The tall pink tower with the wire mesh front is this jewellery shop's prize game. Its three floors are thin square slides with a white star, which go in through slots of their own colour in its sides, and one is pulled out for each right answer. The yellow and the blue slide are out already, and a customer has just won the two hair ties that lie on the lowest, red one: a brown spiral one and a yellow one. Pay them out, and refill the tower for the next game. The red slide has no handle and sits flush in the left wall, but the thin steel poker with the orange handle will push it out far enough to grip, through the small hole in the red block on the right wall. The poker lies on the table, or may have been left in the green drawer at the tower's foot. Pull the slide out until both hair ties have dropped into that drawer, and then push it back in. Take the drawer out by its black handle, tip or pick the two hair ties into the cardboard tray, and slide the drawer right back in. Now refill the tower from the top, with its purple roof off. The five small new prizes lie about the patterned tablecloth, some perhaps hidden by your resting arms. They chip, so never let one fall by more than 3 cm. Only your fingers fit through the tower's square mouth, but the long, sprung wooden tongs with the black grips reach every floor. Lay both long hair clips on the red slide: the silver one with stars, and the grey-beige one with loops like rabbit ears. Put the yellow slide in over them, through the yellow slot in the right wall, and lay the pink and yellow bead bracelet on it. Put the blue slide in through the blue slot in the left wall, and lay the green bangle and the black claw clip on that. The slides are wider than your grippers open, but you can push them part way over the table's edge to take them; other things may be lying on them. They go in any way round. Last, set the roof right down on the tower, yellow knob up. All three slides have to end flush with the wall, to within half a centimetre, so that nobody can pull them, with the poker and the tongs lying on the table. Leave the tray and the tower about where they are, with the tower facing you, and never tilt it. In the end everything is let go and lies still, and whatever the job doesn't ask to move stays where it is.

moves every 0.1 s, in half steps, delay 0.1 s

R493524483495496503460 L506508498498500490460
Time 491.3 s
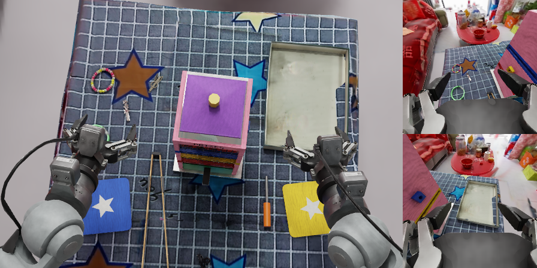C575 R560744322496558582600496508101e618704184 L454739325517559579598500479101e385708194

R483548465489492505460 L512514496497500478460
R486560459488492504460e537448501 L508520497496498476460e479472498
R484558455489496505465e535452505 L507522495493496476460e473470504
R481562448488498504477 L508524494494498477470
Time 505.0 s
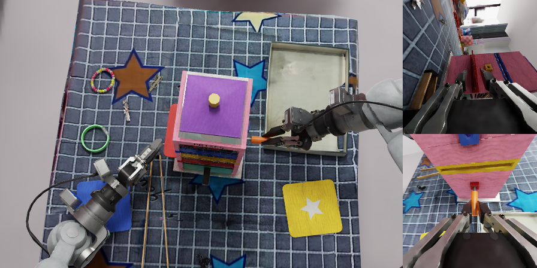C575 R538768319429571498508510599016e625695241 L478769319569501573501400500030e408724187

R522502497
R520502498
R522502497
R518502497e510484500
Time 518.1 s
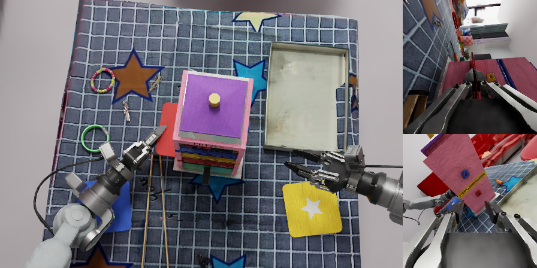C575 R547753304415531544553554565051e636678206 L481769328569501573501400500004e402725198

R438516460482512503500e500494483 L507500495
R439518469479514505500 L507500495
R436524474473518507500 L508500497
R454516479482512505500 L508500497
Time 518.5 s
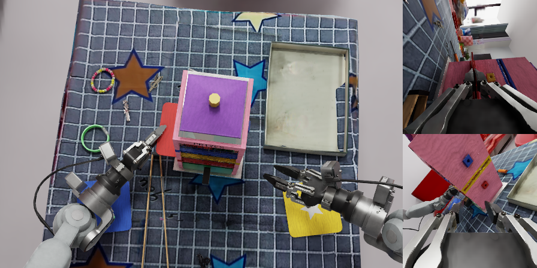C575 R535759299421537548559565548051e636677203 L481769328569501573501400500004e402725198

R453516481482512505500 L507500495
R449528489475520505500 L507500495
R433530484471520511500 L507500495
R435528487471520511500 L508500497
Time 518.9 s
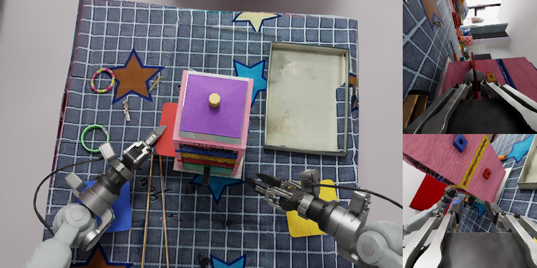C575 R526764297425542551562574529051e634683201 L481769328569501573501400500004e402725198

R461514493483512507500 L508500497
R464510493486510507500 L507500495
R464522498482514505500 L507500495
R458518495483512507500 L505500497
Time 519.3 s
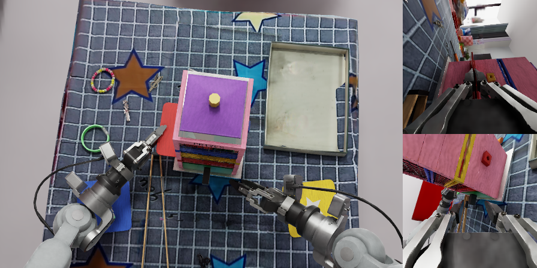C575 R519768296429546553561578513051e631690199 L481769328569501572501400500004e402725198

R474506498492506506500 L505502497
R480506499493504505500 L505500497
R481510501491506504500 L505500497
R480508499491508504500 L505502497
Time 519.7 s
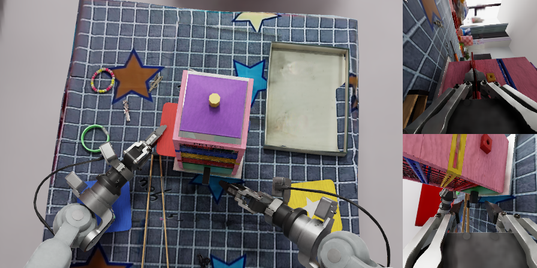C575 R514771296430549553558581502051e627696197 L481769328569501572501400500004e402725198

R483506500492506503500 L505500497
R483506500492504503500 L505500497
R484506499494504502500 L505500497
R483504500495506503500e483520490 L505500497
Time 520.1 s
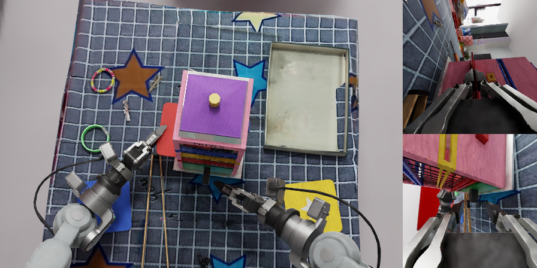C575 R512773296432551553558582496051e625700197 L481769328569501572501400500004e402725198

R486504500495504503500e485518489 L505502497
R493502500 L505502497
L505500497
L505500497
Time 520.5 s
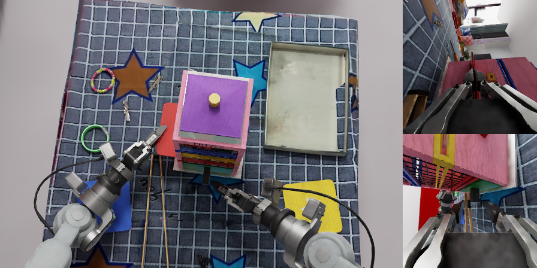C575 R510773296432551553557582493051e623702196 L481769328569501572501400500004e403725198

L505500497
L505502497
L505502497
L503500498
L503500498
L503500498
L503502498
L503502498
L503500498
hold
L503502498500502500514
L503502498500502500512
L500500500500500500509
L495494506
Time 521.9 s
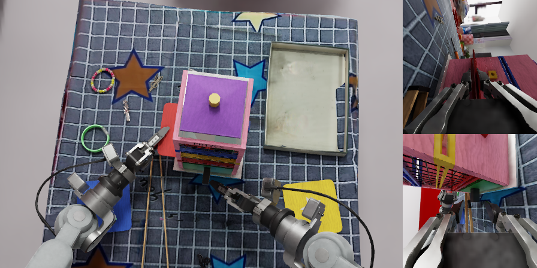C575 R510773296432551553556582493051e623702195 L482770327570502571501400501014e403725198

L495494506
L495492506
L495492506
L480494506502496499500
L467494508502494499500
L464494508502494499500
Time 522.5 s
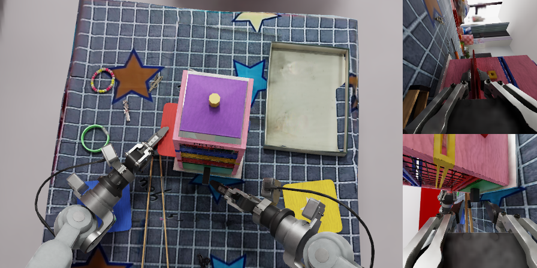C575 R510773296432551553556582493051e623702195 L480770327569502572501400501014e402724197

L470494506502492499500
L473496504503490501500
L478494503503488501500
L481492504502488499500
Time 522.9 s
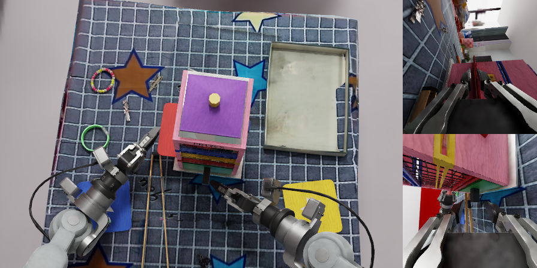C575 R510773296432551553556582493051e623702195 L476770327566502575501400501014e402723195

L481492501502490499500
L480492502502490499500
L486492505502494499500
L492492506
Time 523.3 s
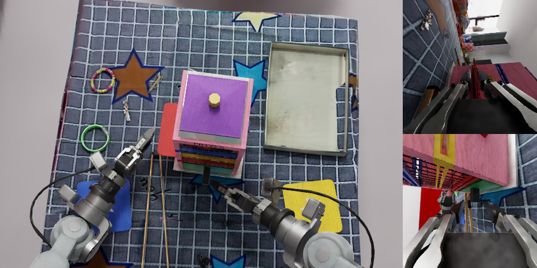C575 R510773296432551553556582493051e623702195 L474770326561502579501400501014e403723192

L493492507
L495492506
L495492506
L493492507
L493492507
L495492506
L495492506
L495492506
L495492506
L493492507
L495492506
L498496504
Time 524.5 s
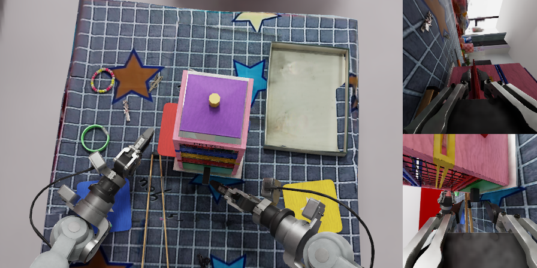C575 R510773296432551553556582493051e623702195 L473770326561502579501400501014e403723192

L498496504
L498496504
L498496504
L498496504
L497498502
L498498501
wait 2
L498500501500500500485
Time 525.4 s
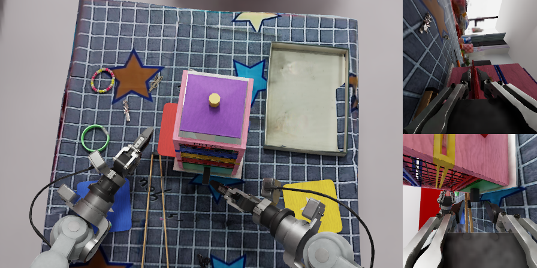C575 R510773296432551553556582493051e623702195 L473769327560501580501400501014e403723192

L498500501500500500485
L500500500500500500493
hold
hold
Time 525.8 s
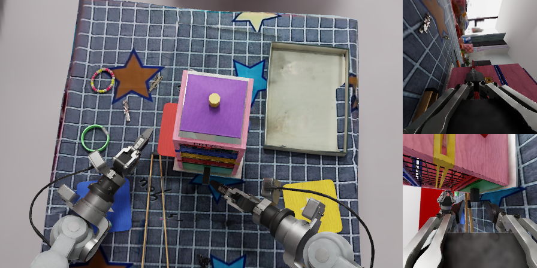C575 R510773296432551553556582493051e623702195 L473769327560501580501400501000e403723192

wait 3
L510502498
L522502497
L535500495
L538498495
L541498493
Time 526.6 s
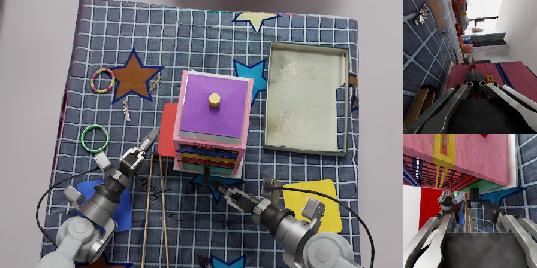C575 R510773296432551553556582493051e623702195 L478769326560501580501400501000e406724192

L540500494
L527500496
L520500498
L520500498
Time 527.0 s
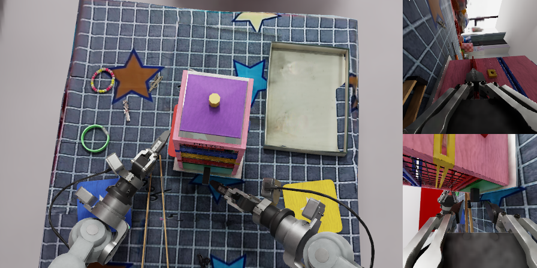C575 R510773296432551553556582493051e623702195 L483769325560501580501400500000e408726191

L522498497
L518498497
L513500498
L513500498
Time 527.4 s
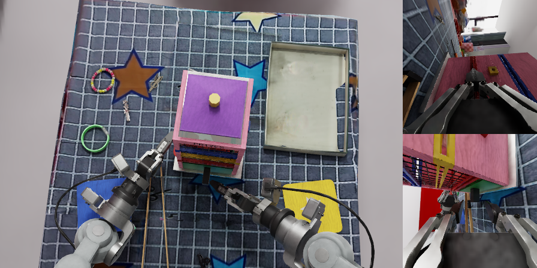C575 R510773296432551553556582493051e623702195 L487769325560501580501400500000e410726191

L516500499
L516500499
L510500498
L504500499
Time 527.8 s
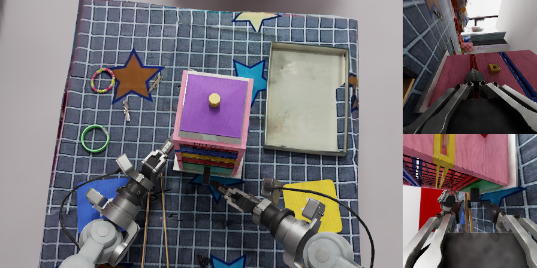C575 R510773296432551553556582493051e623702195 L489769325560501580501400500000e411727191

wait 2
L506500498
L508498497
L506498498
L505500497
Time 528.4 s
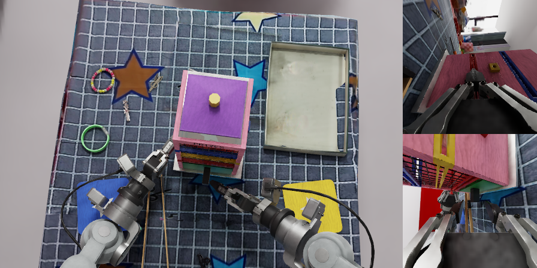C575 R510773296432551553556582493051e623703196 L490769325560501580501400500000e411727191

L503502498
L503502498
L503502498
L503502498
L503502498
L503502498
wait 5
R493508507 L473502489500502500540
R487516516 L445500480501504502540
R488514518 L436502481501504504540
R485516517 L448494492504514509540
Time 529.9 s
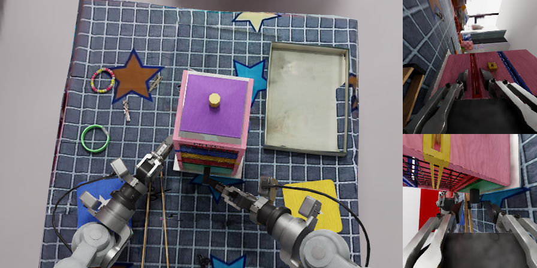C575 R508775298432551553556582493051e620706196 L483770321563502578502400501040e405724192

R478518520 L467488494509528513530
R477516519 L470486502511532516517
R481514518 L473486504511530516505
R490508510 L480486502511532516500
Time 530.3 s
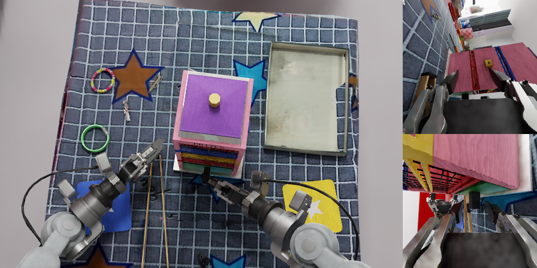C575 R503779301432551553556582493051e617711198 L479768318579504561511401493069e394718199

R498502504 L481488501511532516500
L479488505511530516500
L481492504511530519500
L482494505512530521500e456460570
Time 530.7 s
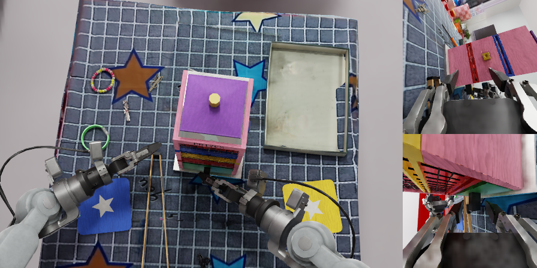C575 R503779302432551553556582493051e616712198 L477768316591512540520404483069e385713210

L483492507512528521500e458456573
L483498504513528522500
L486498505512528521500
L487500506513526522500
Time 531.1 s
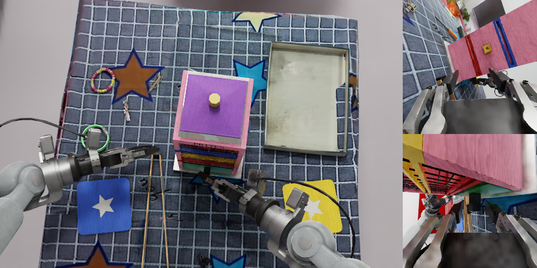C575 R503779302432551553556582493051e616712199 L475768315594523523529409472069e380707221

L487500509514526524500e476460560
L489500508514524524500e476456560
L487504506515524526500
L492504503514524524500
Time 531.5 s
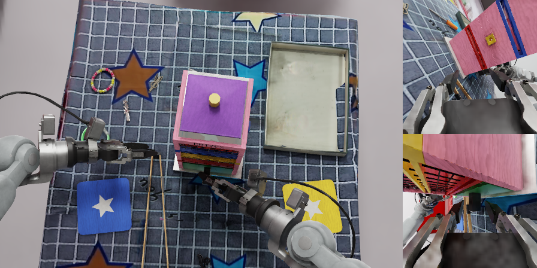C575 R503779302432551553556582493051e616712199 L472772315591541506540419456069e376700233

L493502505516524523500
L491502501516524523500e488462542
L492500496516524523500e485456542
L489502491518524526500
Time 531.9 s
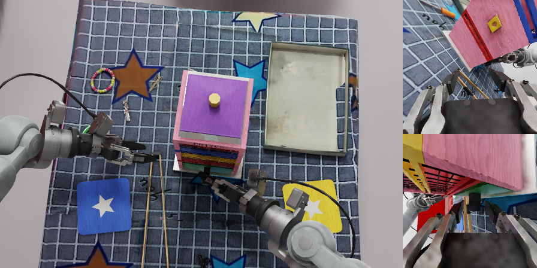C575 R503779302432551553556582493051e616712199 L470774314582557495544432441069e375695239

L494502487517524525500
L493500483516524523500
L492498481516524523500e489464520
L492498479517522525500e487458519
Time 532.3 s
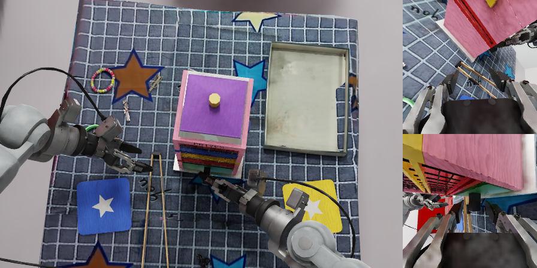C575 R503779302432551553556582493051e616712199 L468777310568573489544448427069e373689244

L493500476517524525500
L494498470518526522500
L492498471518524522500
L493498469519522523500
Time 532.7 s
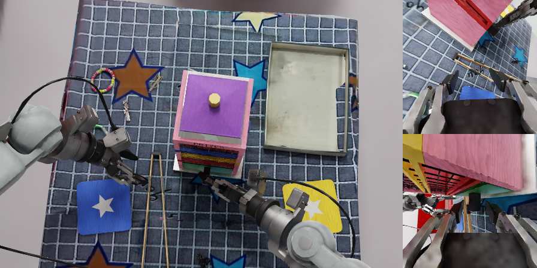C575 R503779302432551553556582493051e616712199 L465779304550586488538466414069e371682247

L496498466519524523500e490430538
L493498461516526523500
L490498461516526523500
L491498462516522523500
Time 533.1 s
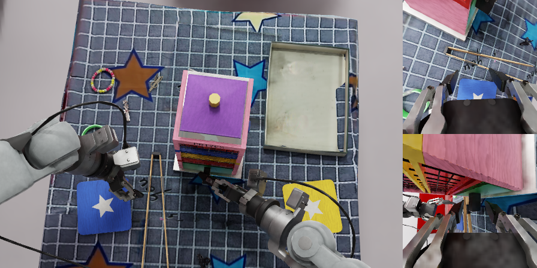C575 R503779302432551553556582493051e616712199 L464780298534594492529481406069e371672253

L495498465513520518500
L495496472510518515500
L500496486506508508500e517456535
L502494489503508505500
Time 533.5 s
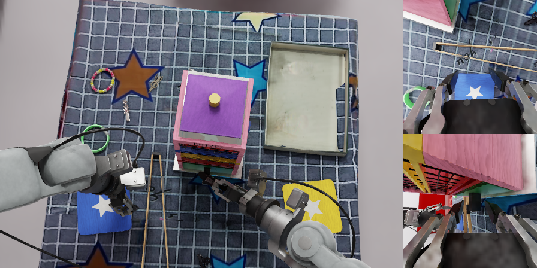C575 R503779302432551553556582493051e616712199 L462780291520598497519493402069e374659263

L500496490506508505500
L503498486506508505500
L501496484505508507500e523466533
L501496487505508507500e525464536
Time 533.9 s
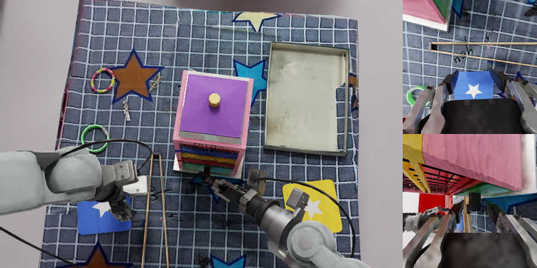C575 R503779302432551553556582493051e616712199 L461781289515599500514497401069e376655268

L502496489506508505500
L505496489504504502500
L508496494e510490510
L508496502e508490509
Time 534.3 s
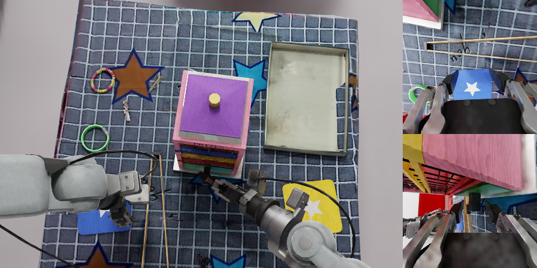C575 R503779302432551553556582493051e616712199 L460781286511599502510501401069e379651272

L507494503
L507496503
L507496503
L507496503
L508494504
L508494504
L508496504
L508496502
L508496502
L508496502
R500500500500500500460 L511510505
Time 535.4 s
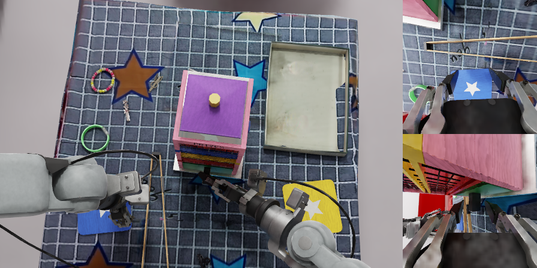C575 R503779302432551553556582493051e616712199 L460781287511599502510501401069e381650274

R500500500500500500460 L513524508
R500500500500500500460 L508534509499502498500e532498536
R500500500500500500474 L507534507e539492541
R500500500500500500474 L496532508
